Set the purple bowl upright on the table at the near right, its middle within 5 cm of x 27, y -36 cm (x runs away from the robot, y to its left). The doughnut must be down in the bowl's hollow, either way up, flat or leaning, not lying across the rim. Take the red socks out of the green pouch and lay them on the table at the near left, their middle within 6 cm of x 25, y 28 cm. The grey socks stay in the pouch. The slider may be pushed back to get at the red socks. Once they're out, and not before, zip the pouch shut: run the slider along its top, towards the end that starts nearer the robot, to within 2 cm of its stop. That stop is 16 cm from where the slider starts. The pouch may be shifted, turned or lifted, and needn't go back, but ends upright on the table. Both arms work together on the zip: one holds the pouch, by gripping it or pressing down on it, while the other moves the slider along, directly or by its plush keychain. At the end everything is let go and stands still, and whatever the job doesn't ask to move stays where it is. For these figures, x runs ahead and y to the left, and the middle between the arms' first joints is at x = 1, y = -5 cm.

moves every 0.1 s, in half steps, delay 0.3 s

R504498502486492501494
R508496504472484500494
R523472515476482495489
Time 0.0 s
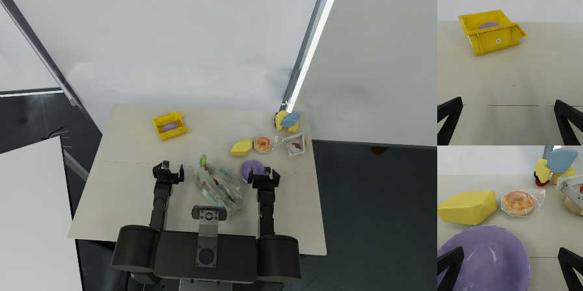C559 R561784385505535593600501494099e566782266 L450786392508538592600500492099e430782273

R529456522480482495493
R525462518478480495490
R523470515476480495493
R527476514474482496490
R525482516472484496493
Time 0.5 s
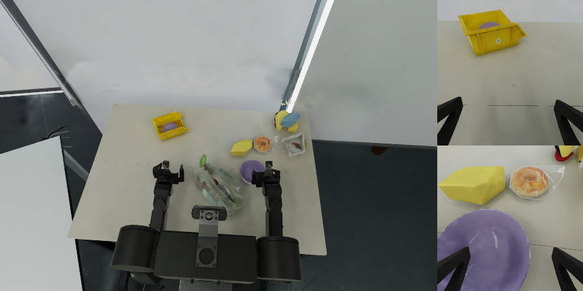C559 R561786385488562578599505511083e576779274 L450786392508538592600500492099e430782273

R525488516470484496490
R521490515470482498493
R523490515470482496490e570448562
R525492514470482496493e578438561
R533492512467480492490
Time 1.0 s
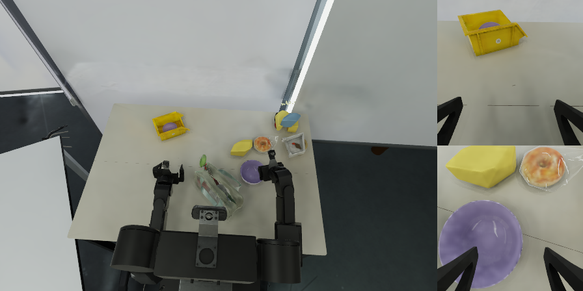C559 R564782386476580554596509528066e589772288 L450786392508538592600500492099e430782273

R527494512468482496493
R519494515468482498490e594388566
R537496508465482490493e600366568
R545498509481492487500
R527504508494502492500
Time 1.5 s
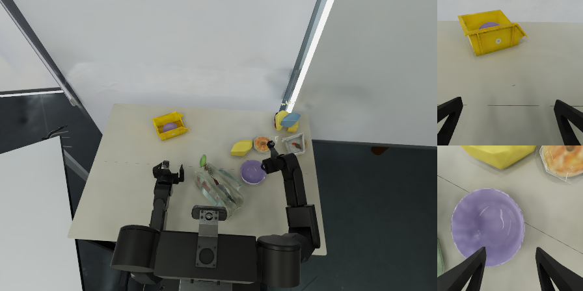C559 R564779387465591523587523543049e603758302 L450786392508538592600500492099e430782273

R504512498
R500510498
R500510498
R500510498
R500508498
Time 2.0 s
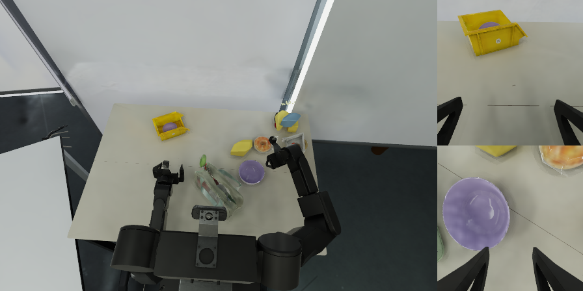C559 R570777389469594515587521544045e613744308 L450786392508538592600500492099e430782273

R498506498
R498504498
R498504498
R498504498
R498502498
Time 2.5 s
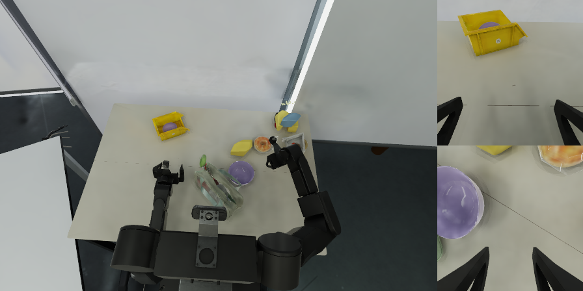C559 R570778389470594515587521544045e613744309 L450786392508538592600500492099e430782273

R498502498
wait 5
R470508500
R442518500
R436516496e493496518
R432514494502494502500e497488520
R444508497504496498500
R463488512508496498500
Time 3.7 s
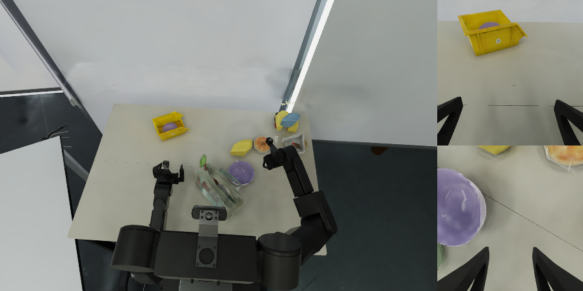C559 R562784389469594513588523542045e610746310 L450786392508538592600500492099e430782273

R463504516506496502495e496482526
R469520520506496502495e500478528
R489524515
R505522518
R497516518
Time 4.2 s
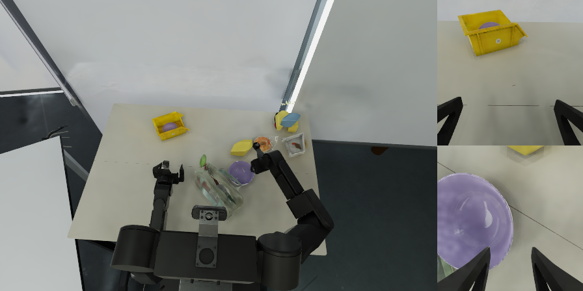C559 R550791387469594513587522545040e608747314 L450786392508538592600500492099e430782273

R491510515e499484520
R495508512e505480520
R505498514
R513494519
R509496519
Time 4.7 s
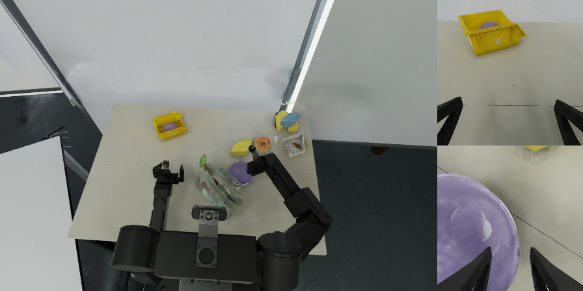C559 R547799387469594512586523545040e607746316 L450786392508538592600500492099e430782273

R507498518
R503498518e503482516
R499494516e503480516
R505486514504500500460
R511480517504502500460
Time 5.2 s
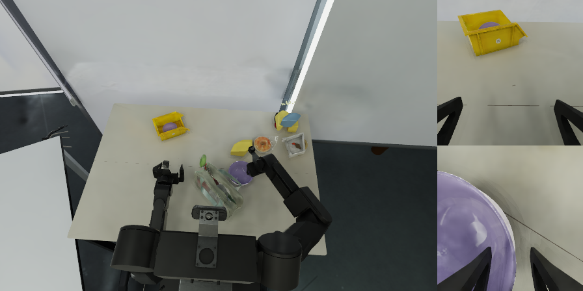C559 R548802389470594513587522544040e606745318 L450786392508538592600500492099e430782273

R511480517504502500476
R511480517504502500492
R511482513502502500492
R509486511502502500492
R508492507
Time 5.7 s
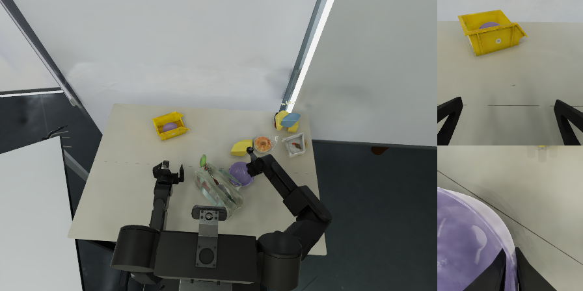C559 R547802389469594513587522545009e606744319 L450786392508538592600500492099e430782273

R508496504
R508496504
R506498502
R504498502
hold
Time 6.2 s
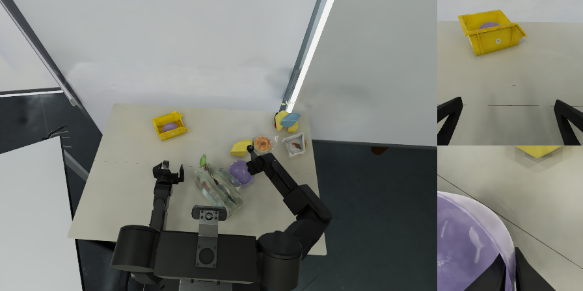C559 R547800390469594514587522544008e606744320 L450786392508538592600500492099e430782273

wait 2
R525476511
R547452521
R564456502502498498493
R563472474500496500493
R549494445496492500493
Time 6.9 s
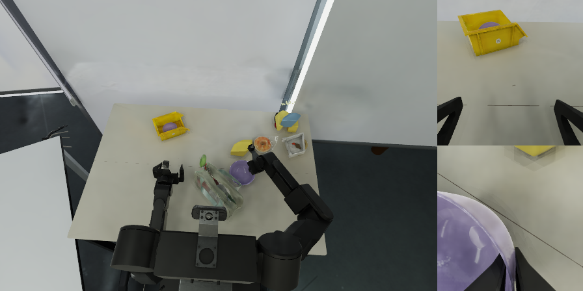C559 R551797391469594512587523544008e609741318 L450786392508538592600500492099e430782273

R534502434496490500493e543474455
R525510422492488502493e541474455
R531512418492486498493
R516512441494490500493
R512512439494490502493
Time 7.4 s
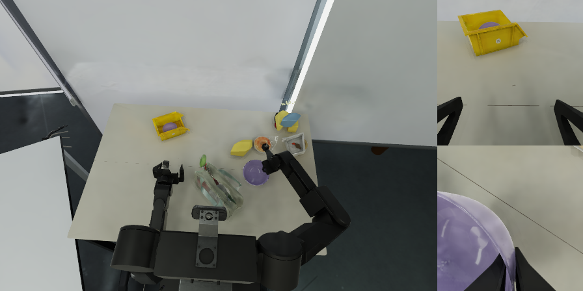C559 R566791383469595510585523548008e619733311 L450786392508538592600500492099e430782273

R516510433494488504493
R533512420492488500493
R527510442494494498493
R515506445496492502493
R512506435496488504493e522470465
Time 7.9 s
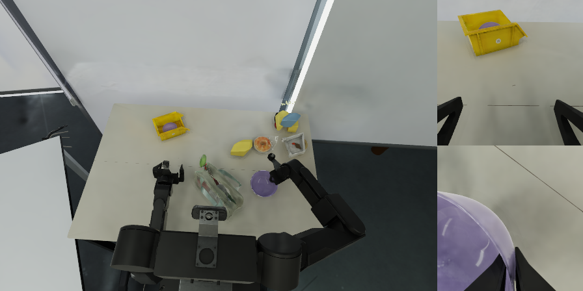C559 R575792370469595504581524553008e626726302 L450786392508538592600500492099e430782273

R533510420492488500493e527460456
R528510438492492498493
R518512441492492500493
R512512433492488504493
R526514426492490500493
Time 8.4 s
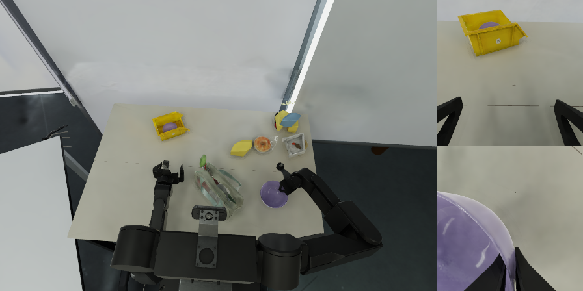C559 R585792359470595500579525556008e632718293 L450786392508538592600500492099e430782273

R526512436492492498493
R505522456494494502493
R492534468496496502493
R494540470494496500493
R495538476494496500493
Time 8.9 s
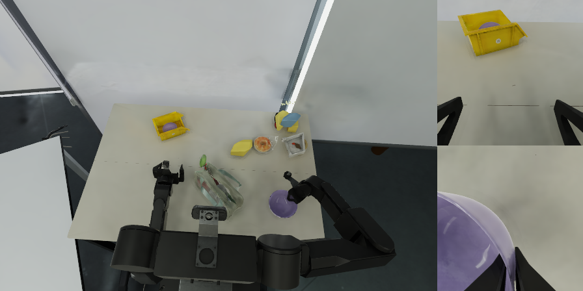C559 R590792349468595497575527560008e635713288 L450786392508538592600500492099e430782273

R497534482
R493528482
R487530483496496502493
R485534485496496502493
R485538485494498500493
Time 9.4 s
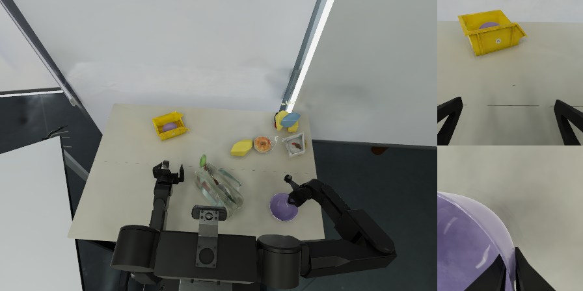C559 R592796347469595496575527560008e635713287 L450786392508538592600500492099e430782273

R481536485494496502493
R481528485496496502525
R483524485496498502525
R483520483496498502519
R483520485
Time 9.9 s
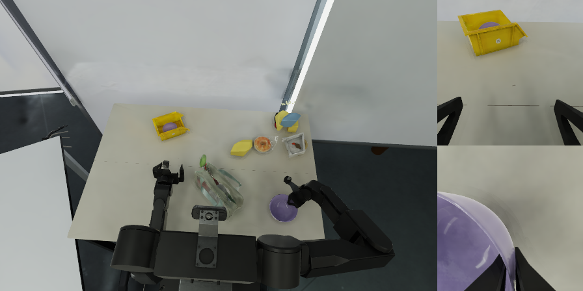C559 R592799347469595495574527561013e635715288 L450786392508538592600500492099e430782273

R483520485496496502500
R483518485
R485514489
R492508495
R496504496
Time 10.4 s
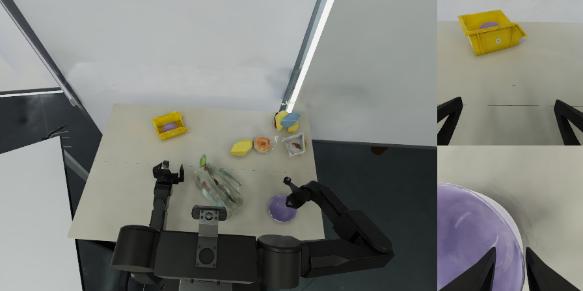C559 R591800345468595494574529561031e635715288 L450786392508538592600500492099e430782273

R496502498
hold
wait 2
R511456511
R526414524
R531384550506502500500
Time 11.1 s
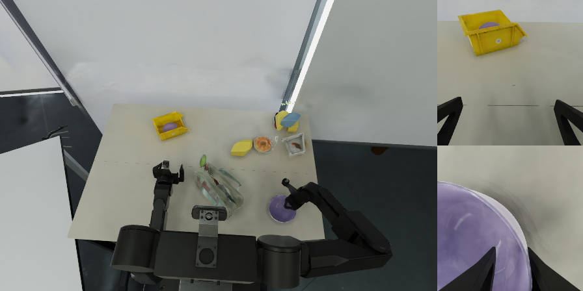C559 R590801345468595493574529561031e635715288 L450786392508538592600500492099e430782273

R542370572514504495500
R517416579516502497512
R493460581516502497512
R479484583516502497507
R482490561512500499500
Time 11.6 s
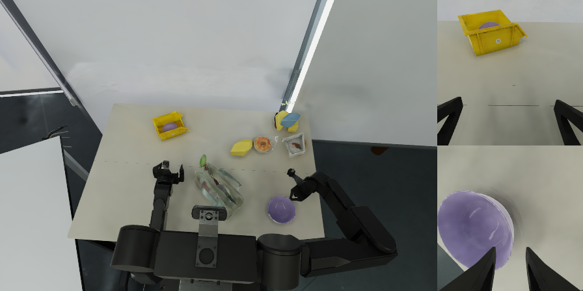C559 R594783353469595494574528561036e635712289 L450786392508538592600500492099e430782273

R490486561512502497511
R496486572514504493510
R479486589516504497506
R482486565510502501500e487500543
R492486561510504499510e486494541
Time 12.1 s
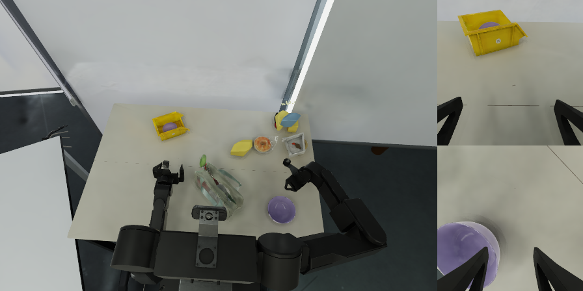C559 R590784366472596501574521564051e632716296 L450786392508538592600500492099e430782273

R498488568512506495510
R485490583514504495506
R482488561510500499500
R488486563510502497510
R498490570512506493510
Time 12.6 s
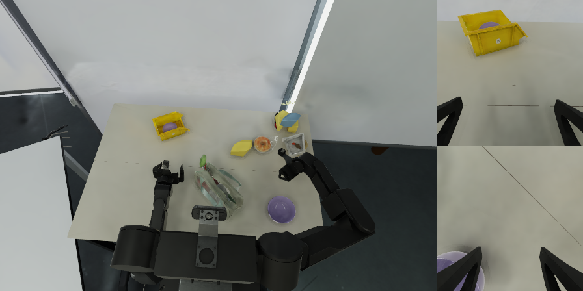C559 R584784381474596509575514564061e627720307 L450786392508538592600500492099e430782273

R483486585514504497506
R482484561510502499500
R492486561508504498510
R498488570512504495510
R485486587514504497506
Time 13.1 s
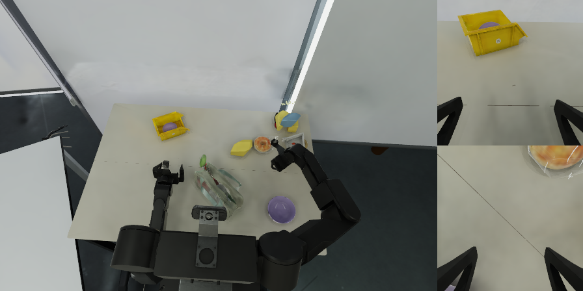C559 R578785395476596517576508565071e620724317 L450786392508538592600500492099e430782273

R486484559508502498500
R492486559508504498511
R498488570512504495510
R489486579512504495506
R486482561510502497500
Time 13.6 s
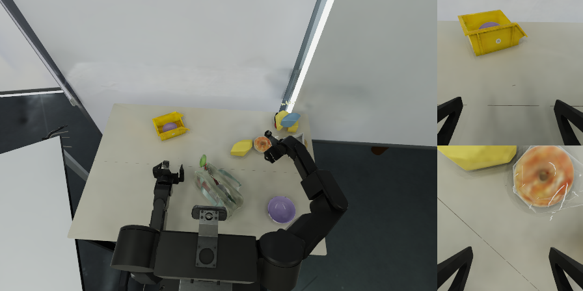C559 R575786408479595524577501564085e613725327 L450786392508538592600500492099e430782273

R495484550508502498510
R509486546508504496510
R505482546506506498506
R497480542506502498500
R500480538506502498500
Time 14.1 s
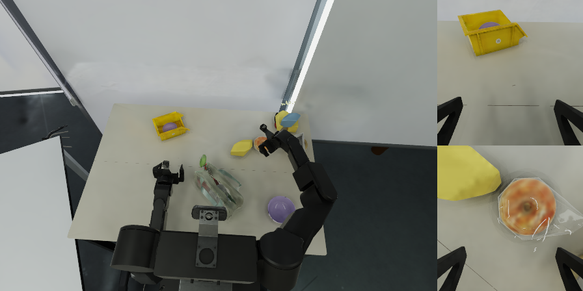C559 R571787420482594530577495563098e605725334 L450786392508538592600500492099e430782273

R504480530506504498500
R508480528506502498500
R506480528
R504478530506502498500
R502478530506504498500
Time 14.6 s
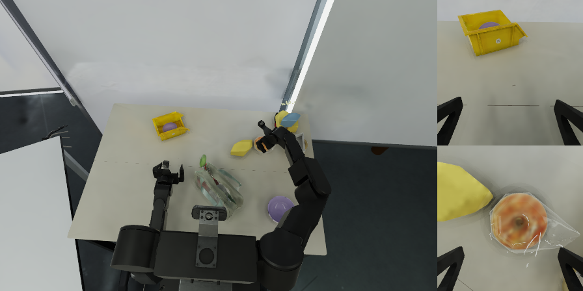C559 R569788426482593533578493563099e601724339 L450786392508538592600500492099e430782273

R503480522
R507478518
R511476515
R511476515
R511476515
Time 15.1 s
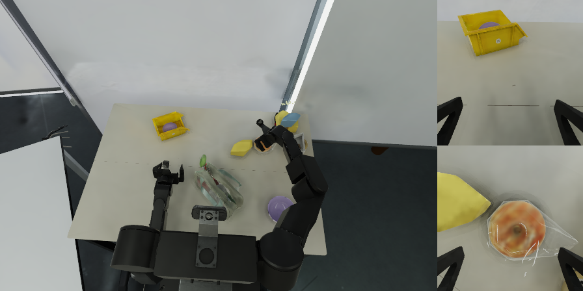C559 R567788428483593533577492563099e599723341 L450786392508538592600500492099e430782273

R511476515
R509482511
R506492506
R506500500
R504500500
hold
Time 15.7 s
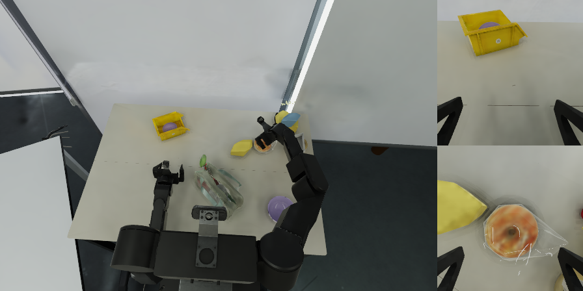C559 R568785430483592535578491562099e598722342 L450786392508538592600500492099e430782273

hold
R503524512
R501550524
R499568518494502498500
R493564508494502500500
R500550504
R508538502
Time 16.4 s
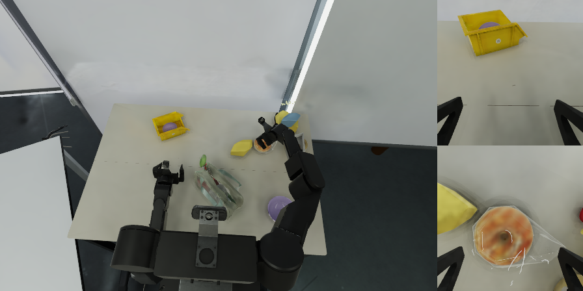C559 R569793433483592536578490562099e594722345 L450786392508538592600500492099e430782273

R504530502
R496524502
R490514503
R494512500
R494512500
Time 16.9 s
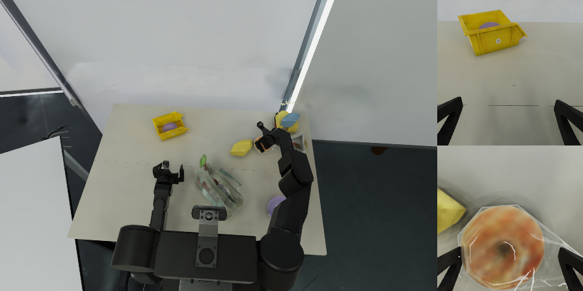C559 R570802434484592535578491561099e585723349 L450786392508538592600500492099e430782273

R492516500
R490516501
R492516500
R494508502
R496504502498500498495
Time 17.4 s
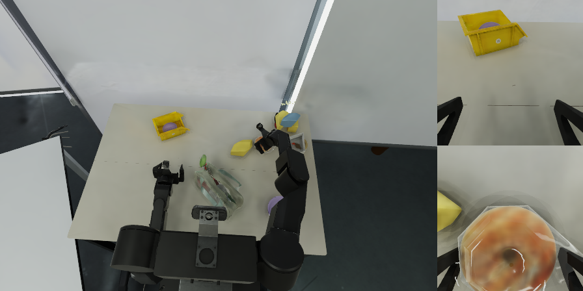C559 R570806434484592535578491561099e582723351 L450786392508538592600500492099e430782273

R494500502500500500495
R492500502500500500490e496502500
R490502499500500502490
R488502499500500504490
R486504499500498504490
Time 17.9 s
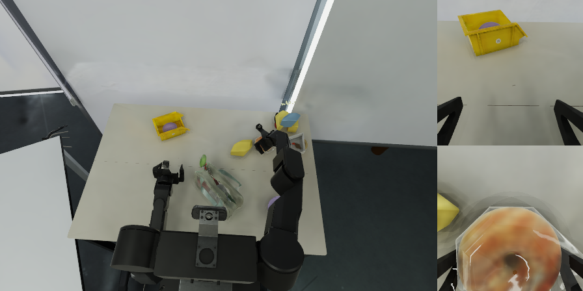C559 R571807434485593534578489562091e578722353 L450786392508538592600500492099e430782273

R500504496498500500490
R500506496498500498495
R498506498500500500495
R498502498500500500495
R498502498498500500505
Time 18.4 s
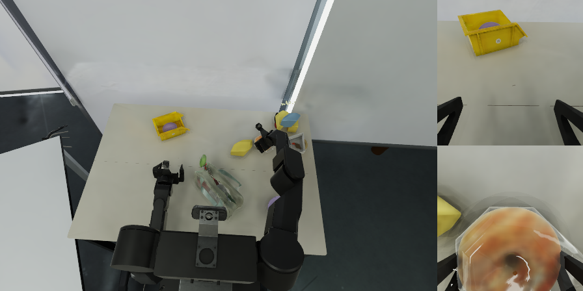C559 R569806434484592535578491561085e578722352 L450786392508538592600500492099e430782273

R496504498
R502504498
Re506502498
R502496502
hold
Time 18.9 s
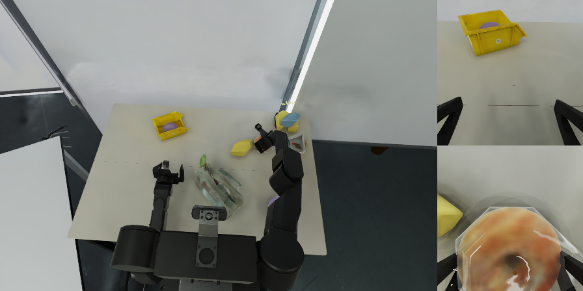C559 R569807434484593534578491562085e577722353 L450786392508538592600500492099e430782273

R508498500
R506502498
hold
hold
hold
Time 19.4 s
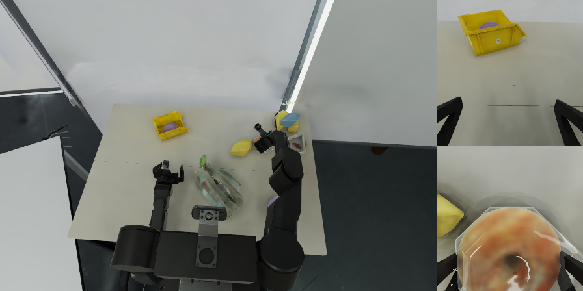C559 R568806434484593534578491562085e578722352 L450786392508538592600500492099e430782273

hold
R502460500
R502420500
R494394502508494507500
R488396499506494504500
R478430469502496504500
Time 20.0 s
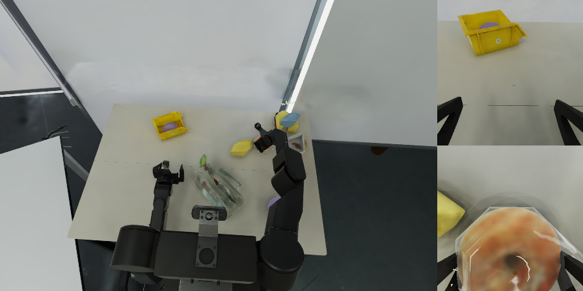C559 R570800434486594532579491561085e583723349 L450786392508538592600500492099e430782273

R482458443
R497484422498496502500
R505500416494498500500
R495494424496498502500
R491494422e542530437
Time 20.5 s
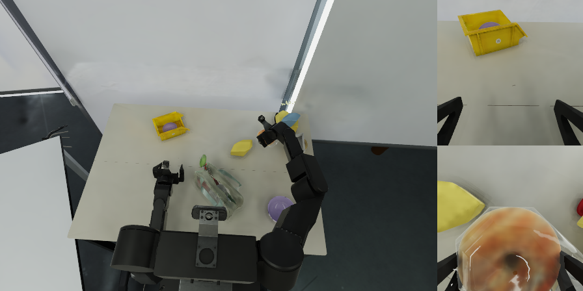C559 R571784425486594532580491560085e601725338 L450786392508538592600500492099e430782273

R494500442498498502500e529524454
R500504440496500502500
R502498432
R505500418496498502500
R506504436494500500500
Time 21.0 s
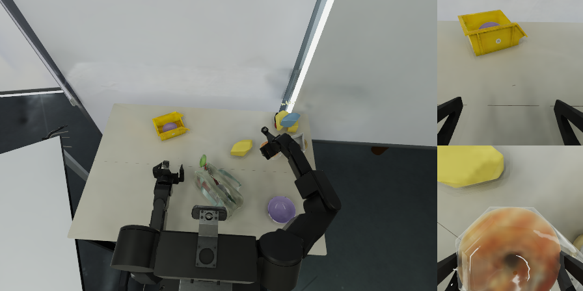C559 R572783410487595530581493559085e612730324 L450786392508538592600500492099e430782273

R500500442
R496496432496500502500
R505502414492500500500
R504504436e530478464
R500500440496498502500e528474466
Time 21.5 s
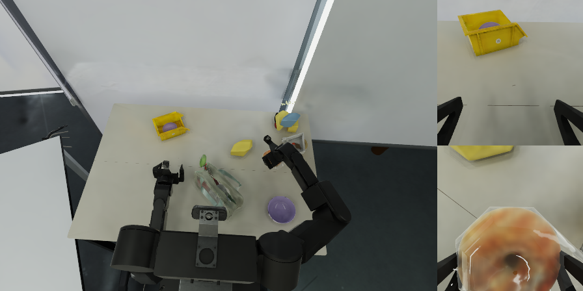C559 R574782395487595528582494557085e619730314 L450786392508538592600500492099e430782273

R504498428494498498500
R505496420494500500500
R500506434494498500500
R498504436494498500500
R500498430494500502500
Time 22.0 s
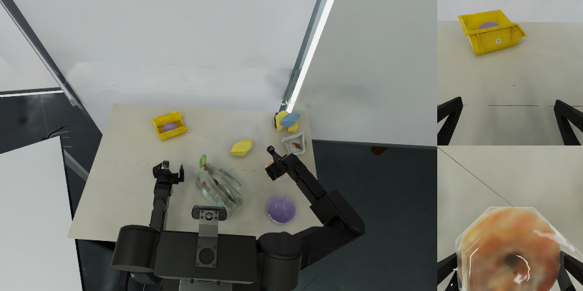C559 R577782379489596524583496556085e626726304 L450786392508538592600500492099e430782273

R507500411492500500500
R508502433e522466465
R500500438496500502500e520466469
R501500426494500500500
R505500412490500501500
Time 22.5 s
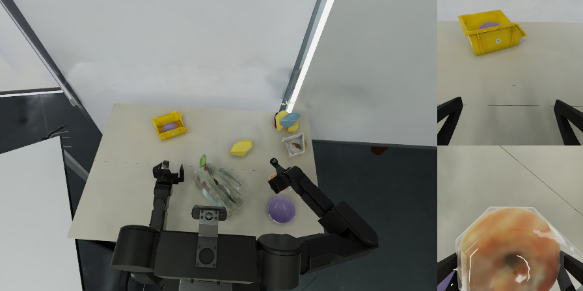C559 R579783364490597521584497554085e631721293 L450786392508538592600500492099e430782273

R500504432492500500500
R500510438494498500500
R500520428494500500500
R509524421490502499500
R504534442492498498500
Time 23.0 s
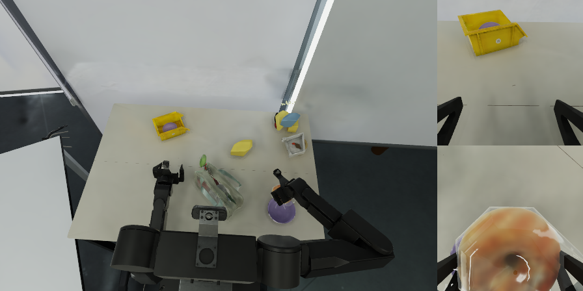C559 R579782351489598519585499553085e635714286 L450786392508538592600500492099e430782273

R498540466
R498544470
R501536476494500500500
R503534486494502500500
R504534492
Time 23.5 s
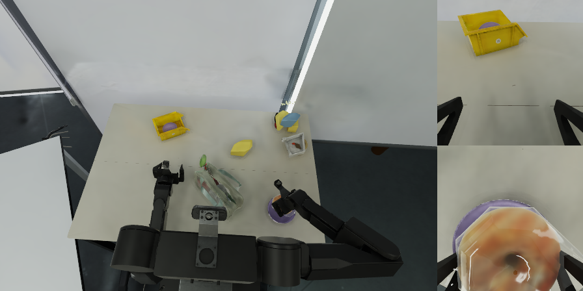C559 R581789340490598517585499553085e636711282 L450786392508538592600500492099e430782273

R498534492
R493532490
R494528492
R496530492
R495530490
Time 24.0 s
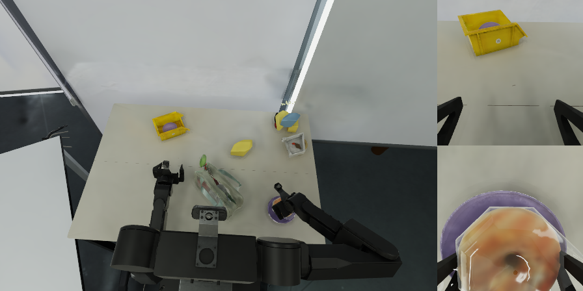C559 R582793340491598517585499552085e636713282 L450786392508538592600500492099e430782273

R493530490
R495524490496500500514
R494518492496500500513
R494514492496500502508
R494514492
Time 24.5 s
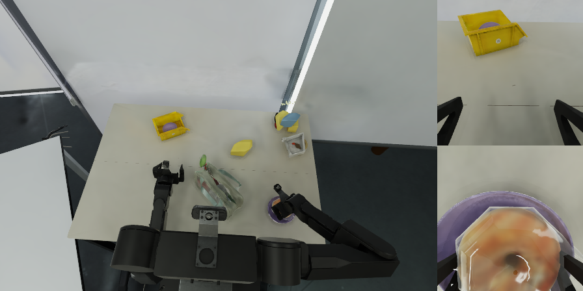C559 R582797340492598517586499552089e636715282 L450786392508538592600500492099e430782273

R496514492
R496514492
R496512492
R496506494
R498502496
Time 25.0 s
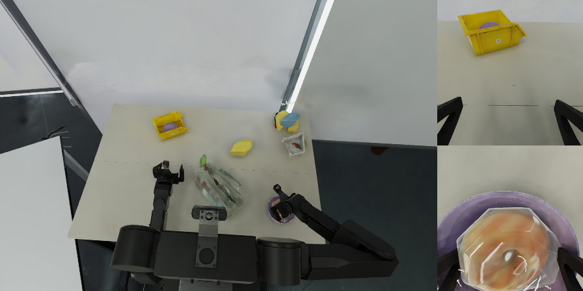C559 R582798339491598516585499552096e635715282 L450786392508538592600500492099e430782273

hold
hold
hold
hold
R498468500 L510470495490510507460
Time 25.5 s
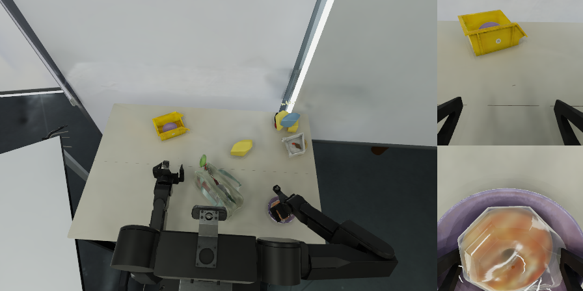C559 R582798339491598515585500552096e635716282 L450786392508538592600500492099e430782273

R498436500 L519440489479518513460
R495410510506498500500 L524396495487522515460
R499398516512496499500 L526380502493524514460
R489400523516496501500 L538400494491524515460
R483406517514496501500 L545418485489522515468
